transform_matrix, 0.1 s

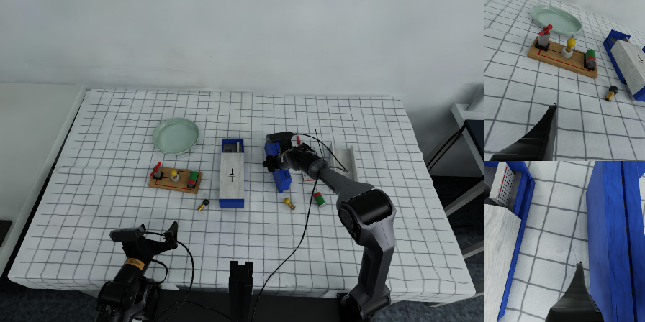R 441 -89 66, 46 16 -87, 26 -96 -3, 59. L 166 268 114, 89 -15 -43, 0 -95 32, 100. Camera -133 21 928, 55 2 -83, 5 -100 1
right matrix: 0.846 0.263 0.463 0.441 0.213 -0.964 0.158 -0.089 0.488 -0.035 -0.872 0.066; gripper: 0.059
left matrix: 0.452 -0.001 0.892 0.166 0.288 -0.946 -0.147 0.268 0.844 0.323 -0.427 0.114; gripper: 0.100

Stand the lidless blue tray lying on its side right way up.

right matrix: 0.845 0.255 0.469 0.445 0.204 -0.966 0.157 -0.089 0.494 -0.037 -0.869 0.062; gripper: 0.058
